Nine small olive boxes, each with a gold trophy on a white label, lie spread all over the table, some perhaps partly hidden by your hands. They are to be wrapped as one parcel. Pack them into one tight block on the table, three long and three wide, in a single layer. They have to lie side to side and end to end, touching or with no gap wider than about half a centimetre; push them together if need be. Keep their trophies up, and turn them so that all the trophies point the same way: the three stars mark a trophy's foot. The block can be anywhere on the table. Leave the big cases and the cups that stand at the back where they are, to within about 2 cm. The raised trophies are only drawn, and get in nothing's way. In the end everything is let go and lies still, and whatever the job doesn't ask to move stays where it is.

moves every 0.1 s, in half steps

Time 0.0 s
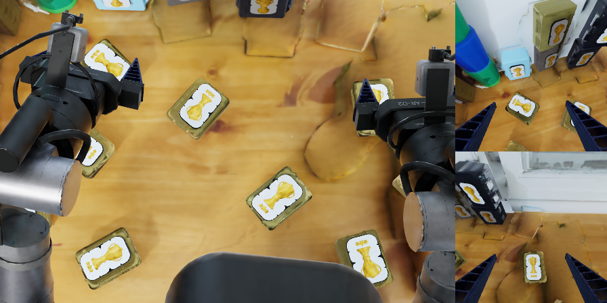C579 R563728321494560580600502505104e564722217 L454729333519560577597501475104e432723229

R488512490494490487488 L508508497496502503488
R477522479488478471488 L513518494494504503488
R455538464477458453494e575482518 L529532488489510506493e463492511
R443548452469442440500e590472536 L536546485485514510500e452488519
R436556446467432438500 L544558480482518513500
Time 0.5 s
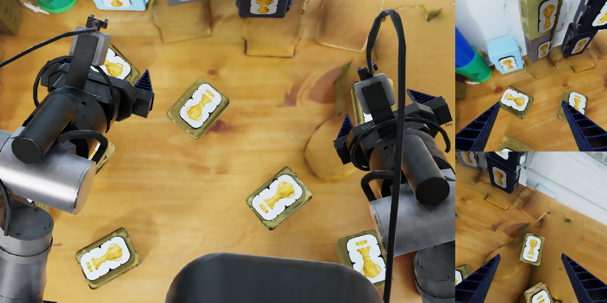C579 R554737313495576565586471541092e576718222 L460737330521568570595503468092e427721232

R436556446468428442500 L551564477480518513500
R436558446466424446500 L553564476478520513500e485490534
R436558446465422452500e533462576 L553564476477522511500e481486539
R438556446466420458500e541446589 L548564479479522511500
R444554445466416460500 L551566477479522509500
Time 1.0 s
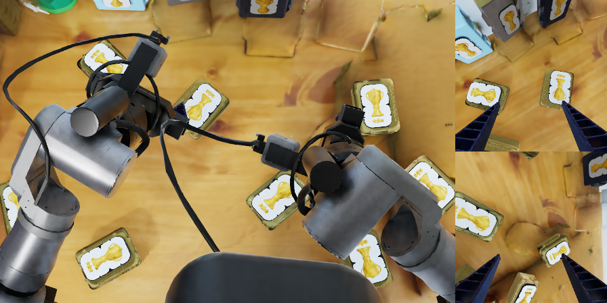C579 R536752298496594535520467592092e583709240 L473753324525582551587505450092e426719239

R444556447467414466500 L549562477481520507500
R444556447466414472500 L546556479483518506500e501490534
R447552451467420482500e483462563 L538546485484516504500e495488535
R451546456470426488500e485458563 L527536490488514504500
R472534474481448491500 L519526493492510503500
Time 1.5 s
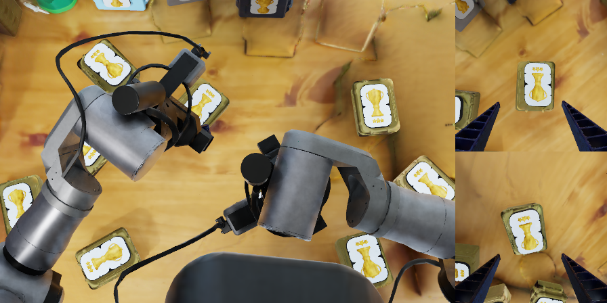C579 R523765285499600505448496585092e580701255 L483766320528589536579500438092e428718246

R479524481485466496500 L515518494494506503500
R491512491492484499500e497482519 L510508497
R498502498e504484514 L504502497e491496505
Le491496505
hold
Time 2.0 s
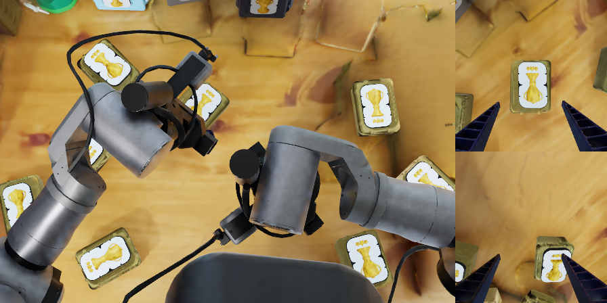C579 R521767283500600500439500579092e578698258 L484767319527590533578500437092e428717248

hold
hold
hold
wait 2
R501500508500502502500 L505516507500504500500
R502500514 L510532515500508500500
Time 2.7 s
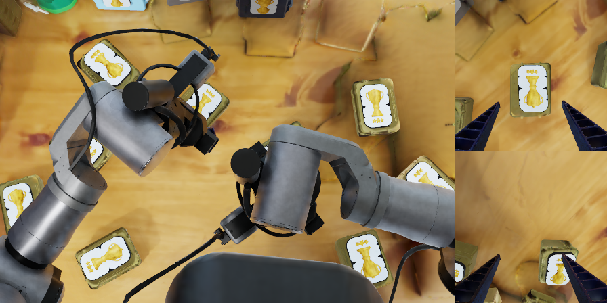C579 R521767284500600500439500579092e579698259 L485769320528590534576500435092e428717248

R506500527501504506500e518470516 L512544514
R507498535501504508500e525460521 L514546512
R517498548503506508500 L511536509
R513500551502506512500 L507526505e497494510
R513498549499508510500e521472509 L505514503500500500460e491494511
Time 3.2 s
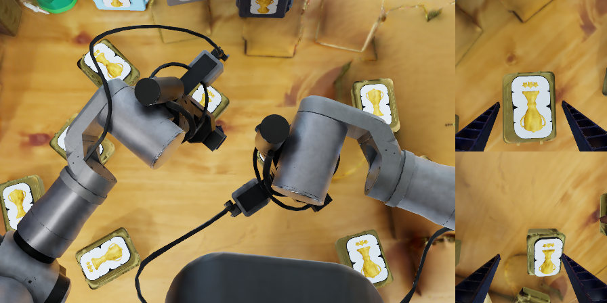C579 R523767293491600500443495582092e584692261 L488777323529590533575500434086e430717250

R512498543499508508500e516468514 L498510502500500500460
R512498539501504506500 L498506500500500500473
R510502529501504506500 L498504498498500500486
R505500522501504506500 L498484498498500500486
R504500516e508476511 L496466499498500500486
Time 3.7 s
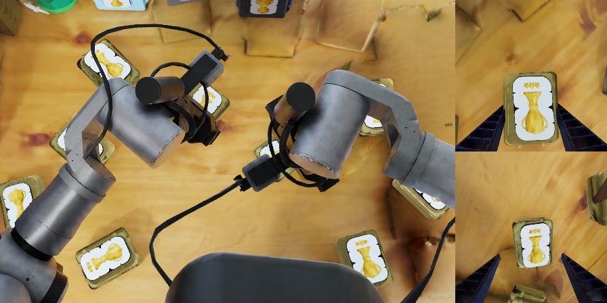C579 R525767301485599500446492584092e586687262 L488776323529590532575499434067e430716251

R501500510e506470515 L489438493500480502490
R503498508 L481422482498462502490
L479446467498446500490e506508485
L470478460498432500490e508514473
Re503480508 L471500454500438500490
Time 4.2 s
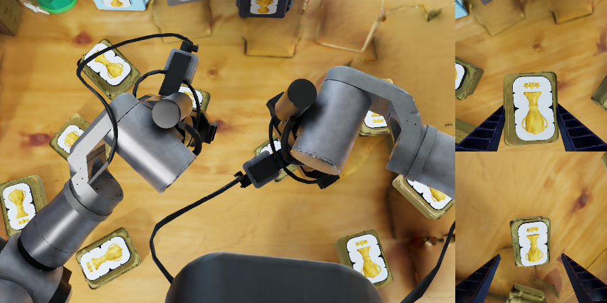C579 R525767302485599501447492584092e587684264 L481764317511591541597500474067e431718248

Re504476512 L479502463504448499490
L484506470502464500490
L491504479502476498490e491500495
L494502489500488498490e485496506
Re503484506 L497500496
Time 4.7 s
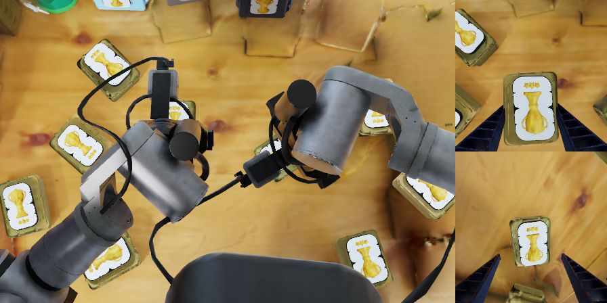C579 R525767302485599501447491584092e587681266 L478765312501590544600500499067e432720243

Re503486506
hold
hold
hold
R500518502500498500500 L500518500
R499536506500496502500 L500538500
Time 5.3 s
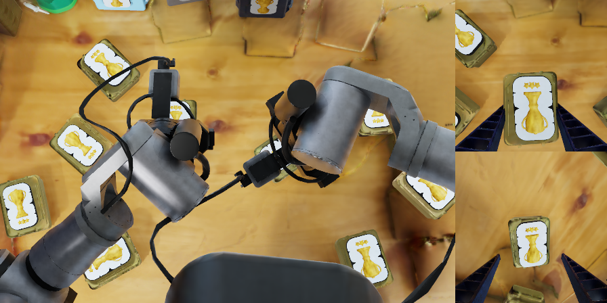C579 R525769302485599501446491583092e587681266 L479766312501590544600499499067e432720243

R498548502 L497554496
R496550501500498500500e483508506 L495556497e483498496
R496540499e483498510 L495546497e482496503
R498526500 L496532499
R498514500500500498460 L500516500
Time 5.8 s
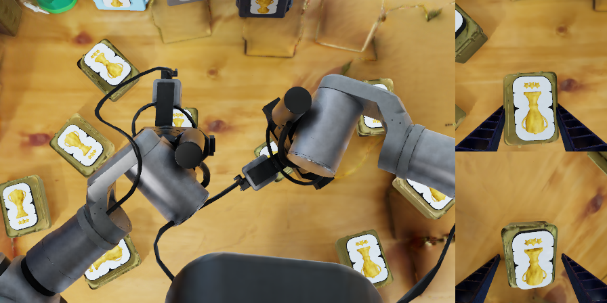C579 R525778303485599501445491583086e584682267 L478777312501590544600499499067e429719242

R498508500500500500460 L498508500
R500504500500500500473e495482511 L498506498500500500514
R500502500500500500486e496478513 L498508498500500500510
R500474500500498500486 L496488488500500502507e485494508
R500448500500500500486 L495466480e483492508
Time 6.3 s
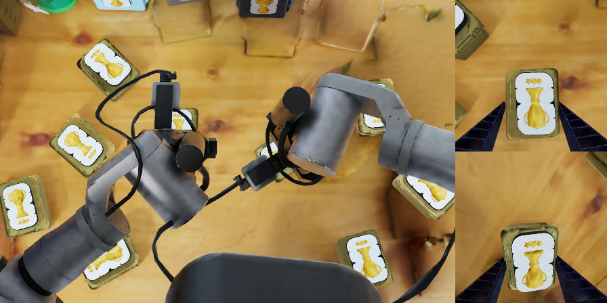C579 R525776302485599500445492583067e583679269 L478776310500590543600500499076e427719242

R497428508497532496490 L479444467498498500500
R495424511495564495490 L459436451495494497500
R494450515497582494490 L420462449494490497516
R494480513497592492490 L396490452492488497516
R496496513497596492490 L380504450490486499509
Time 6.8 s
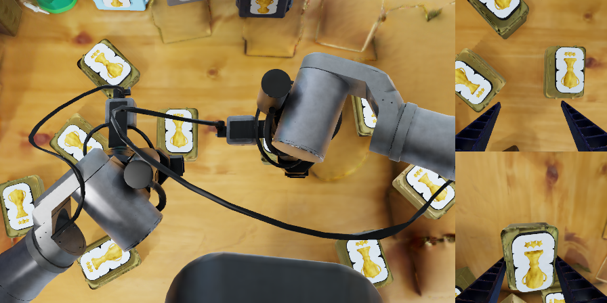C579 R525765305493600504511497599067e580675272 L461767299499592538600498506090e415716234

R496494517501596494490 L384502452490484499500
R498496516503596495490 L384502450490484499500
R498500514504596497490e475532497 L384502452490486499500e422448436
R498502512504596497490e477536493 L382502452490484501500e427438438
R495504511506596499490 L382500452490484501500
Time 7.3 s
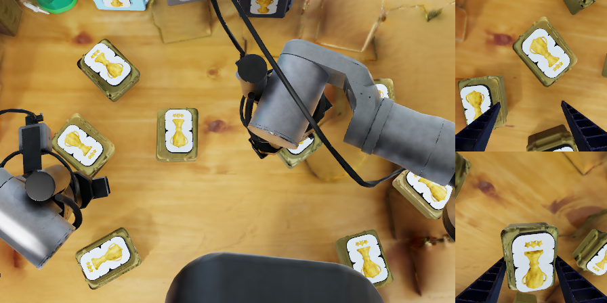C579 R525764309503600509585493552067e574681272 L432767286496596529598498519091e397705218

R496502513508588501490 L397502456490486499500
R499504510508580501490 L406502463492488501500
R499504508506556501490 L432502473494490503500
R499502504504536499490 L453502478496492503500
R498500502504518499490 L478500489
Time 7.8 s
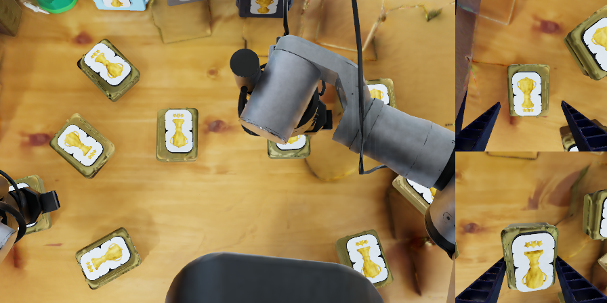C579 R525765311509599512600491499067e570684271 L415767279494597524596500527091e390696208

L489502495
hold
hold
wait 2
R500518500 L500500498499482496500
R500538500 L500500498501462490500
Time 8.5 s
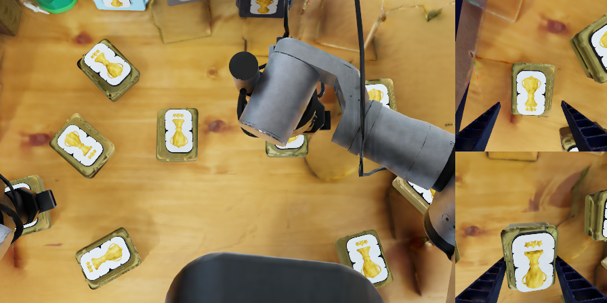C579 R524767311509599513600492498067e570685271 L414767279494597523593498536091e392697207

R501554496 L500500502502434484500
R502558498 L498500500503414479500
R501546496 L500500502503406477500
R501532496 L498500502501404478500
R500516498 L499500504501404480500e542534498
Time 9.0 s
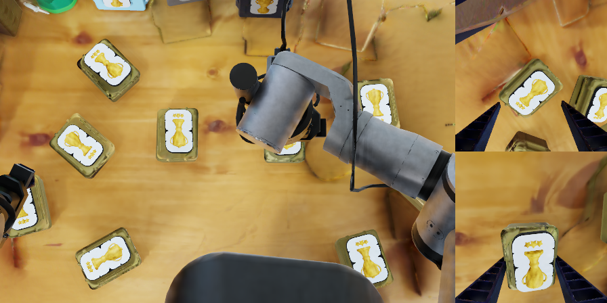C579 R524778311509599513600491498067e567690269 L414767279495598520536484592091e404708204

R502508498 L498500502503404481500e538528497
R500506500498500500514 L500500500501406482500
R500506500498500500510 L502500502501406480500
R497488496500500500507 L501500504501404482500
R495468495 L500500500501402482500e539522507
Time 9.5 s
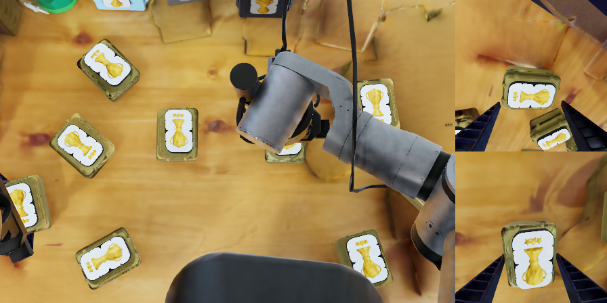C579 R524777310509599512600491498077e568689269 L414768279495599516448484584091e417716205

R495438495500506502500 L502500502502404484500e533516507
R497420492500512502500 L500500500500406484500
R510444503503538506515 L505500503502404484500
R523478509503564510515 L503500504502404486500
R538498509501572510509 L504500501500410486500e501502508
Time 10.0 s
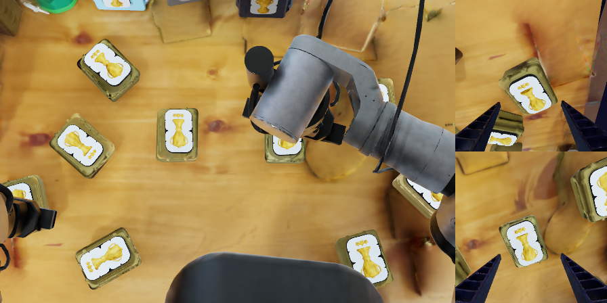C579 R528765311508599511593496463091e574686269 L415768279496599513401495510091e429721208

R536502511501572510500 L502498502500414486500e470492500
R536502511503572510500 L498528500499448494500
R536502511503574510500 L499556504498478498500
R534502509501572510500 L502556500497490496500
R534502511501572510500 L502540500e474490488
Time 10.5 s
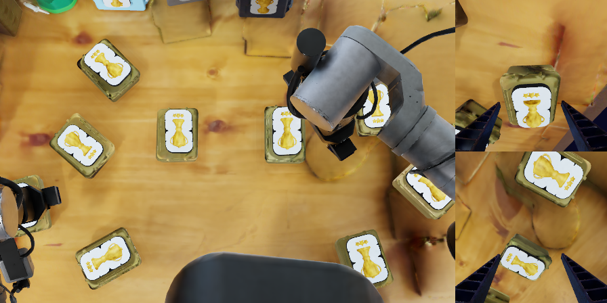C579 R537765314506599508549504413091e581690264 L414776281497599513403500476091e427720207

R536502511501574508500 L500522498498498500461e458484488
R536502511501574508500 L497512494498500502461
R536504511499572508500 L502504498500502500474
R538504511499572506500 L499504496498500498485e467486495
R538502511499574506500 L499478496498500498485e451480499
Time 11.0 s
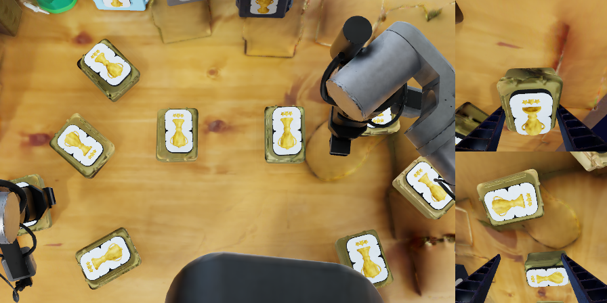C579 R546766317504600506482506402091e584692260 L414777281497599512403500475068e419717207

R536502509499574506500 L499454494498502500485
R538504509499574504500 L524434501499522504490
R536504509499572504500 L549426505499544506490
R534502511499572506500 L584452508497572506490e442476549
R534502511499574506500 L602480508493588507490e441474567
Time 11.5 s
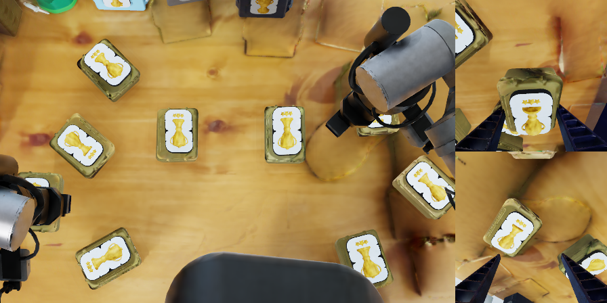C579 R555766320502600503423504436092e586695257 L427764281497600509401496514068e409713215

R534504509497572505500 L609494503489596508490
R533504507497570505500 L612494504491596505490
R529502508496560503500 L610496505493596505490
R523502505496550503500 L608498505493594505490e501476619
R513502504498534502500 L608498505492594503490e521478620
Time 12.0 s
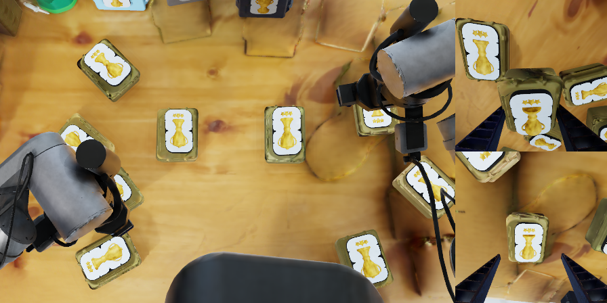C579 R563767323500600501401500486092e585696257 L455763282498600503449497586068e405708240

R510502503500522500500 L606500507492596501490
R504502499498512500500 L608500507492594501490
L610498507492592499490
L610498505492594497490e576470596
Re512488502 L608500507494594497490e580460592
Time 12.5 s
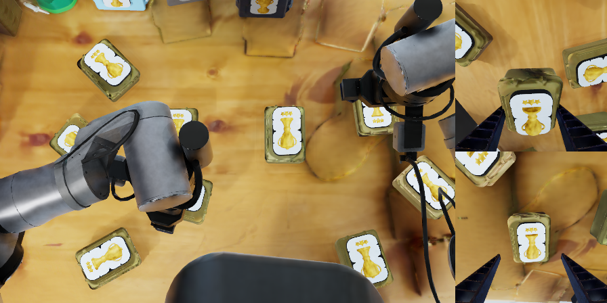C579 R563767323500600500400500494092e584696257 L484763283500600496534504594068e422704265

Re515486504 L606502509495592497490
R504500501 L608502507493592495490
L608504507493592495490
L606506509495590493490e609448545
L598506506495582493490e602446534
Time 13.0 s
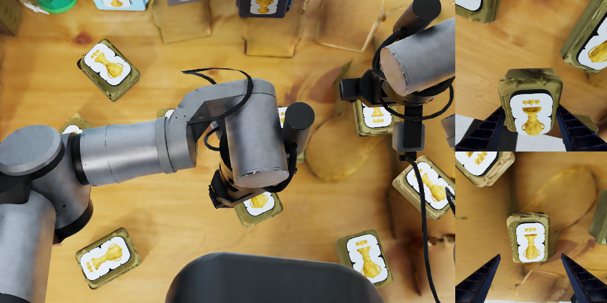C579 R563767323500600500400500493092e586695257 L512764284501599490594503534068e447694279

L585504512497574494490
L547502505497540496490
Re510492501 L511502505500506500490
Re508492501 L496502503
hold
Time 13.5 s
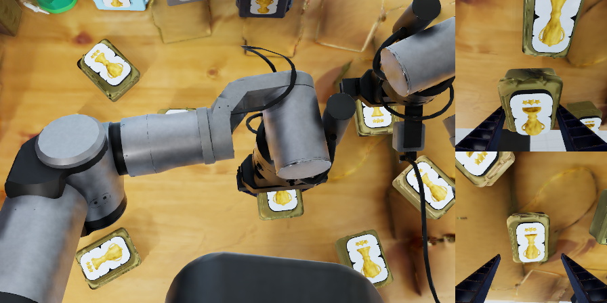C579 R563767323500600500400500493092e587694258 L520764285500599489600501510068e458689281

hold
L514502500500512498490
L528502500498526498490
L524500499498518498490
L508500501e507488505
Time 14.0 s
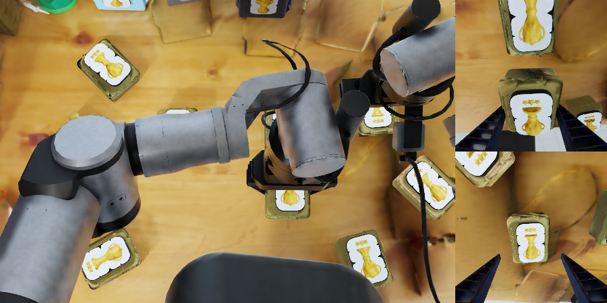C579 R563767323500600500400500493092e587694258 L524765284500599487600500499068e462688280

Le499492506
hold
hold
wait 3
R502518498500496500500 L502518502
R504534497500494500500 L505538505500498500490
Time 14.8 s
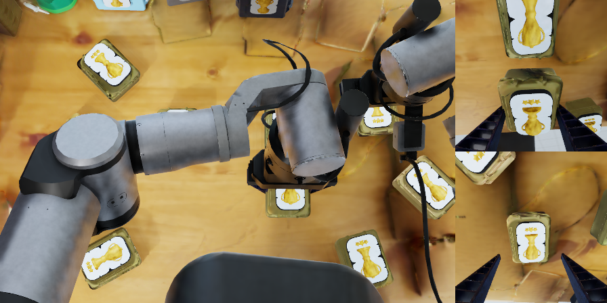C579 R564769323500600500400500492092e586694257 L524767285500599488600500499068e463688280

R503548494 L503552504
R501550496500498500500 L499556504
R501540496 L498544502
R501528496 L498532500
R500516498500500500460 L501516504e506492503
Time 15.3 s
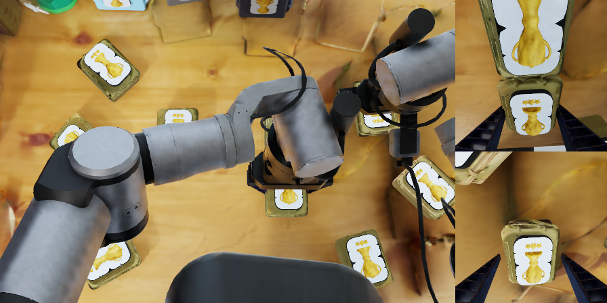C579 R564778323500600500400500491085e585696257 L525777286500599487600500500068e466691277

R500510498500498500460 L501506506e505486507
R500504498500498498474 L499502510502500500514
R500504498500500498486 L499504504502500500510
R500480498498500500486 L498490500500500500507
R500456498498500500486 L500474502
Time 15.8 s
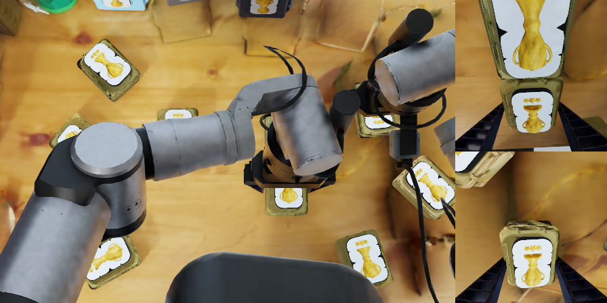C579 R564776322500600499400500490067e585696256 L524776287500599487600500500077e465689279

R486432484502472500490 L490448503500492502500
R471426464502442500490 L482432501501486504500
R462458445500420500490 L454454486501464510514
R457488437500410500490 L431482471500442516514
R456502429500408500490 L414500462501436518509e422506509
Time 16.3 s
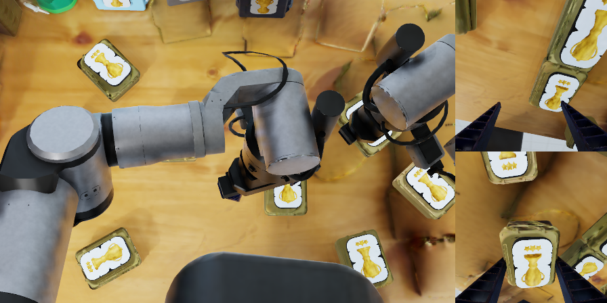C579 R556765311500600500425500434067e593693253 L513767285495599487593509535090e453687283

R454500432500408500490 L418500461503436518500e424504507
R454502432500408500490 L416502459505438520500
R454502432500408500490 L416502459505438520500
R456500431500408500490 L416502459504438518500
R454500434500408500490 L416502461506438517500
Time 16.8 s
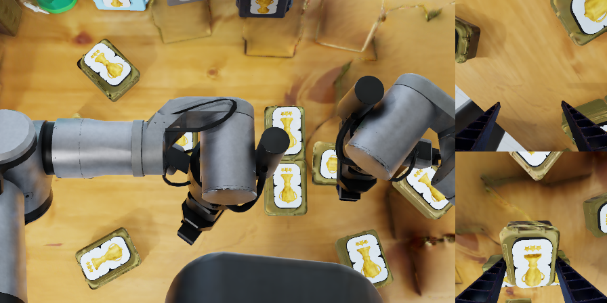C579 R545765293500600500501500400067e596692250 L490767276485598486553520583091e435689282

R453498436500408500490 L416502461509438519500e436494491
R452498434500408500490 L416500459509436519500e438488491
R454498432500408500490 L416500461511438521500
R454500432500406500490 L416502459513438520500
R454500434500406500490 L417502459513440518500
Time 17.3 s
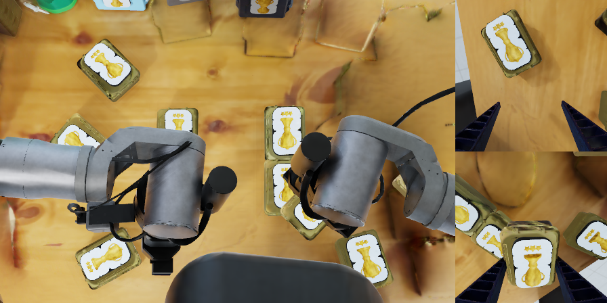C579 R533765276500600500577500436067e594691254 L469767267476596485492513599091e419688278

R454500434500408500490 L420502461513442518500e447482485
R459498439500416500490 L435500469510452517500e461474493
R464498444500424500490 L444500476510464513500
R475498463500446500490 L463500481507474509500
R482500474500466500490 L473500482503482508500
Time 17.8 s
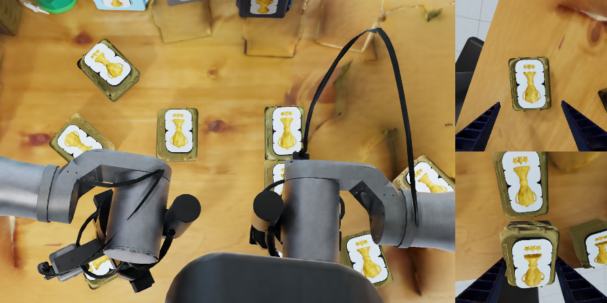C579 R524765263500600500600500494067e588691259 L454767261470594484455501589091e410685274

R492500489502484500490e490486516 L487500492503492504500e497484506
R497500496e496486513 L494502497e499482510
R500498502
hold
hold
R500518502 L495516497
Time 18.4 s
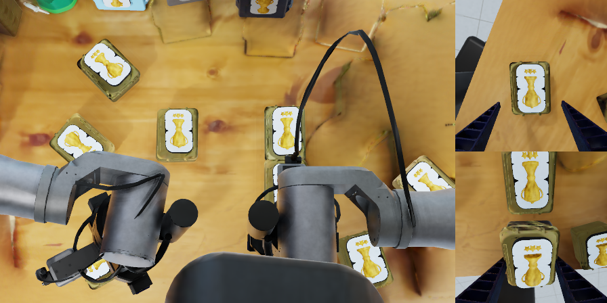C579 R524766263500600501600500499067e587690260 L453768260469594484453499588091e410683275

R503538504 L489532493500496500500
R505552503 L484542488
R503556504 L482544488
R501544504 L486536490e497504494
R502530502 L491526491e500502498
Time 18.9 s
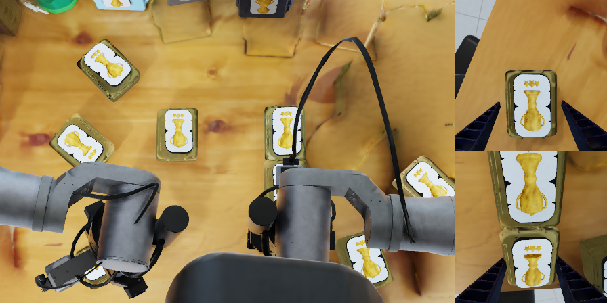C579 R524777264500600500600500499067e586693258 L450777258470594484451500587091e408686273

R501514508 L496514499500500500460
R502506512 L500506498500500500460
R499504510500500500514 L500502498500500500474
R499504508500502500510 L500502498500500500487
R501484504500500500506 L500476498500500498487
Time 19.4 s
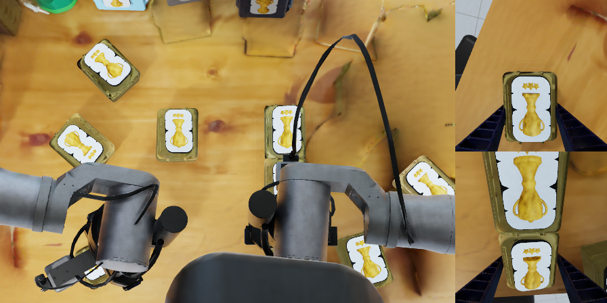C579 R524778265500600500600500499076e586693258 L449777258470594483451500587066e409685273

R498464500 L500450498500502498487
R518440512502494500500 L529430532499532490490
R537428517502488500500 L559424558497562482490
R571454532502476500516 L578450584503580479490
R594486539500466500516 L585478587503590479490
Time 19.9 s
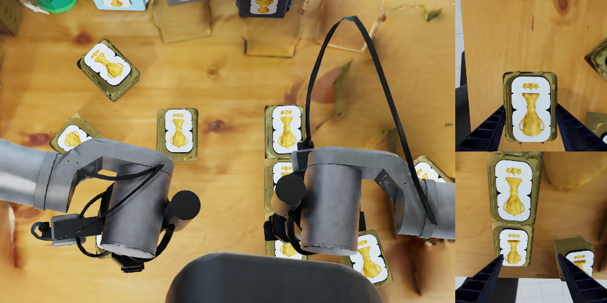C579 R535766269500600499599500514086e595684258 L461763270476597495498505600066e413677280

R609500541500466500509 L585494589504594483490
R607500542502466500500e562462455 L581498590507592489490
R609502539502466500500e554466454 L583498587509592493490
R606502538500468500500 L583498589512592496490
R609500541500468500500 L583500589514592502490e557502516
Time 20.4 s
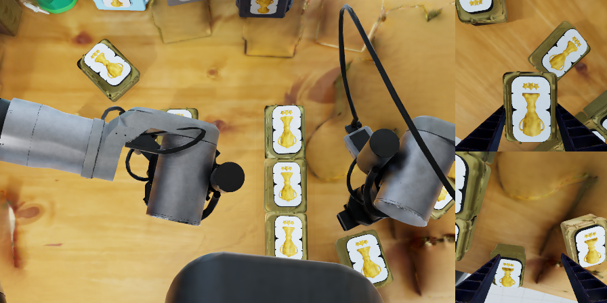C579 R562767279499600500589501546091e609672248 L483763292490598517577497564066e427672287

R607500540500468500500 L583502589515592504490e556508512
R596502535502472498500 L578506578515584508490
R581502529502476498500 L569506577518574510490
R557502520500484500500 L550506552513554508490
R540502515500492500500e506502487 L532504538511534507490
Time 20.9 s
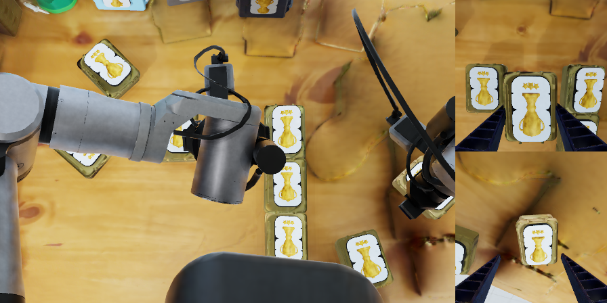C579 R582767286500600500576500565091e614666243 L500765310500594533600499503066e439672289

R519500507e503506492 L514502516505516503490
R506500501 L505500507e502508498
Le496508499
hold
hold
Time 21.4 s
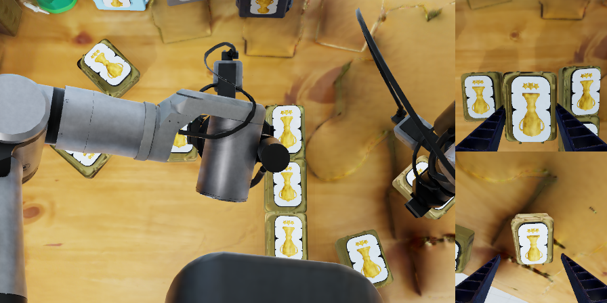C579 R584767287500600500575500566091e614667242 L501765311501594534600500499066e441673289

hold
R505516503500494500500 L500518500
R509532505500488500500 L500536498
R506546501500492500500 L499552494
R504550499500496500500 L499556496
R502540498 L499544496
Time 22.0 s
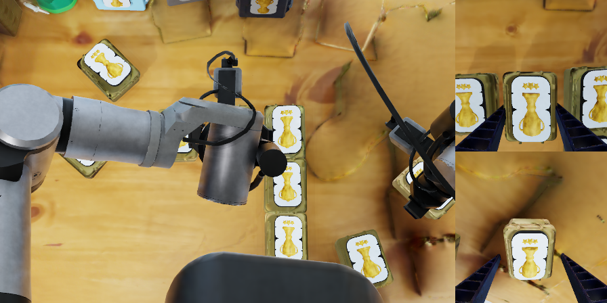C579 R585776288500600501571500570091e613671243 L501774311501594534600500499066e442678287

R502528498 L499530496
R502516498498500498461 L502516500
R502510498498500500461 L502510498
R500504500500500500474 L502506498500500500514
R500502500500500500486 L501506496500500500510
